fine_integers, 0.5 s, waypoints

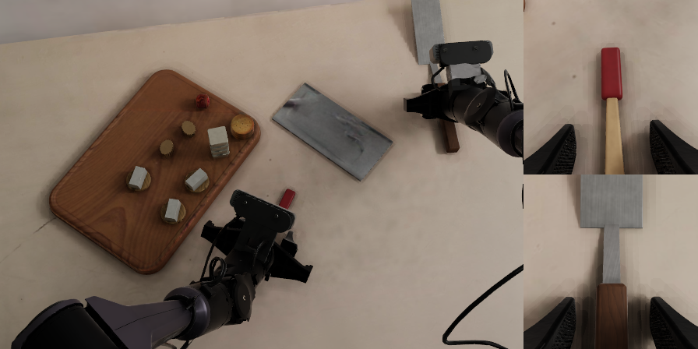R 519 -362 13, 61 -4 -79, -6 -100 0, 50. L 324 -42 12, 60 -37 -71, -54 -84 -2, 51. Camera 7 17 949, 40 -6 -91, -14 -99 0
51928,-36164,1321,29510,-872,10060,5019,32381,-4172,1244,26166,-7846,10896,5075

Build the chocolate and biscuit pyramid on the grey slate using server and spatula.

51810,-36136,1153,29512,-876,10091,0,32408,-4114,842,26236,-7797,10789,0
